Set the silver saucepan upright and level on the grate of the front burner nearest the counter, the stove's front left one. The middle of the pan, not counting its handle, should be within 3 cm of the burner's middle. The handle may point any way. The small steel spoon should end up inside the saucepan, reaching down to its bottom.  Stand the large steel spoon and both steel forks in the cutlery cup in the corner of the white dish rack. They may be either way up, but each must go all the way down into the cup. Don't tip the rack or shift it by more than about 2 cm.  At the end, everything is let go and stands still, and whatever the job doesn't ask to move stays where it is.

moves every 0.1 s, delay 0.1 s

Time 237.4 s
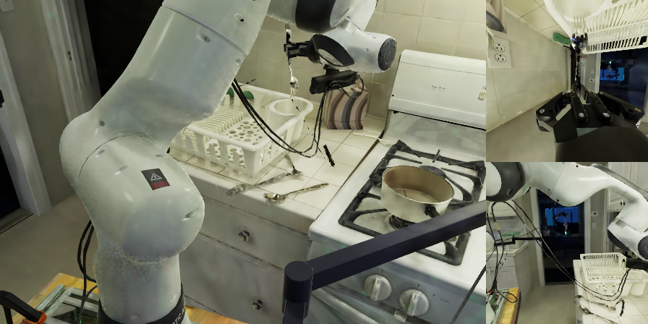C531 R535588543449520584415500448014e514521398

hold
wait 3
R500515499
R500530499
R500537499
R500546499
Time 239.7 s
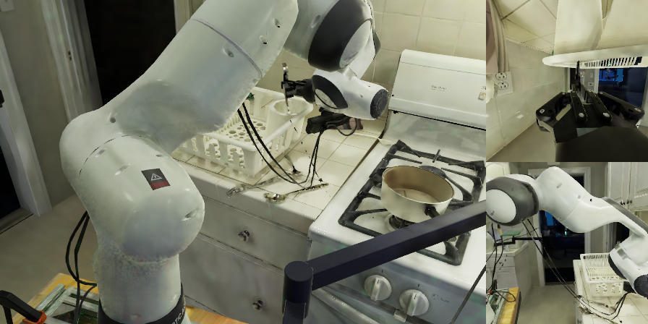C531 R534615542448519583415499447014e522534403

R501506504
R501505503
R501505503
R501505503
R501504502
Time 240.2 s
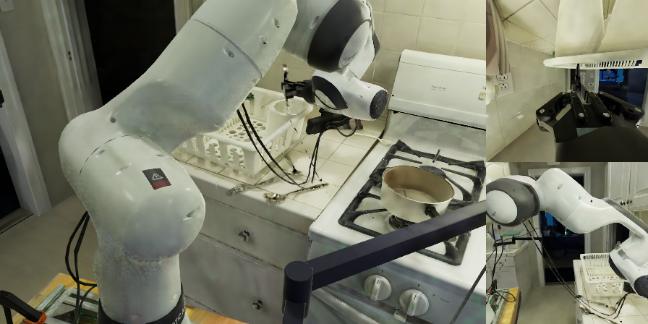C531 R534616542448520583415500447014e521534403

R501502501
hold
hold
hold
hold
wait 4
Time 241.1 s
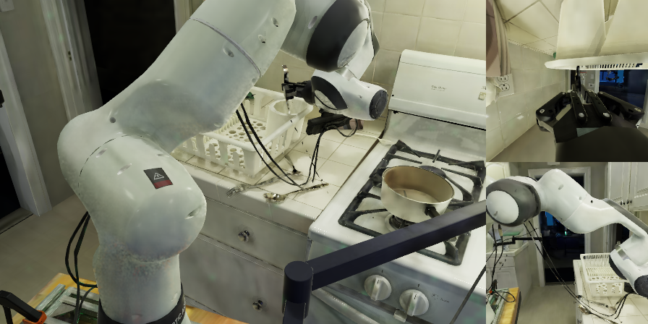C531 R535617543449520584415500448014e521534404

R499500500500500500519
R499500500500500500519
R499500500500500500519
R499500500500500500510
hold
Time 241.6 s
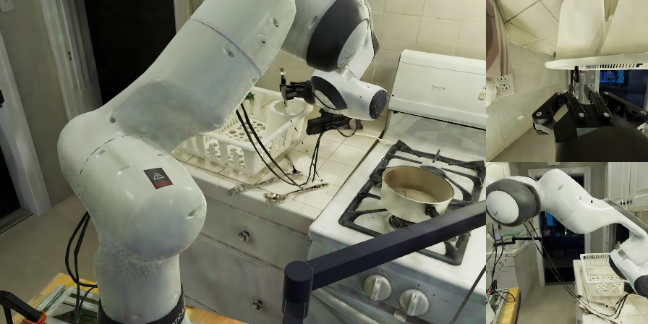C531 R535617543449520584415500448034e521534404

hold
hold
hold
hold
hold
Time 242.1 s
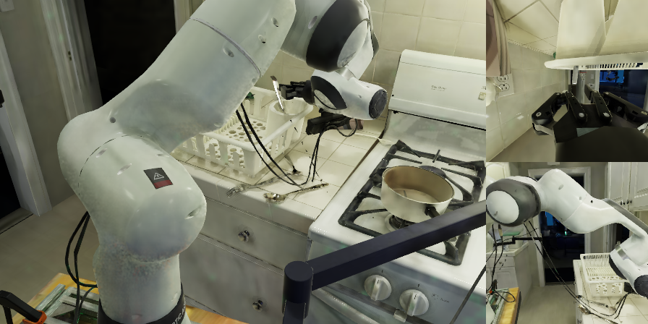C531 R534616543449520584415500448034e521534404

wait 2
R508497487
R515494474
R519492468
R517490460493503502500
R511487457487505504500
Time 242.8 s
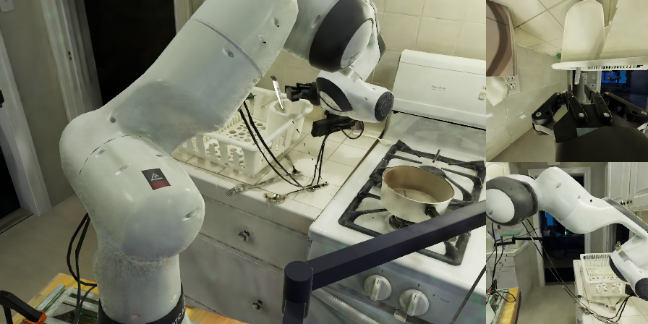C531 R540617540451521585413500450034e522533402

R505488455481508506500
R502491454477511506500
R500495453475512506500
R499499452474513506500
R499503452474514507500
